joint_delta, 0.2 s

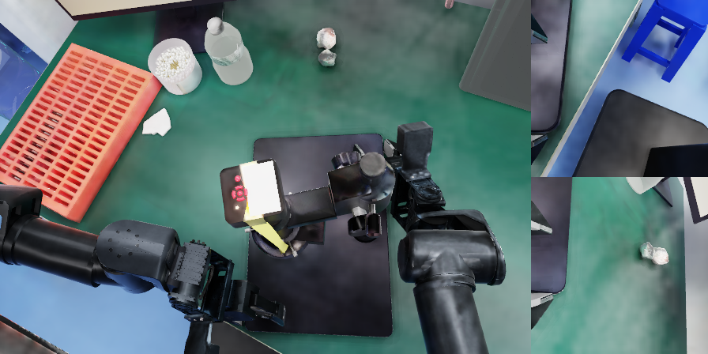R joints -22 -19 36 -71 -34 26 14, 548 -61 28, 58 60 -55, 56 -79 -26, 57. L joints -26 47 -84 -121 -45 3 -55, 168 11 29, -11 -43 -89, -38 85 -37, 82. Camera 222 -145 850, 22 30 -93, 40 -90 -19

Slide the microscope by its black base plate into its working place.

R500498502500498498499499 L500500500500501499500498
